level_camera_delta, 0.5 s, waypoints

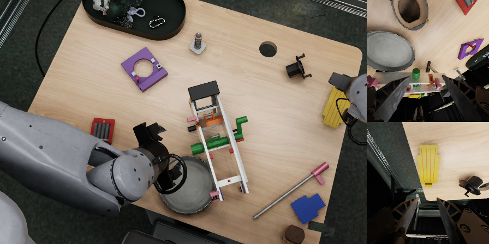R 408 841 339, 23 87 44, -89 0 46, 39. L -22 816 192, 36 82 44, -43 -27 86, 70. Camera 937, 0 96 29, 100 0 0

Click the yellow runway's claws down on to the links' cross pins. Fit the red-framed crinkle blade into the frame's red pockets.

R504545511499500500501 L445505506494467493501
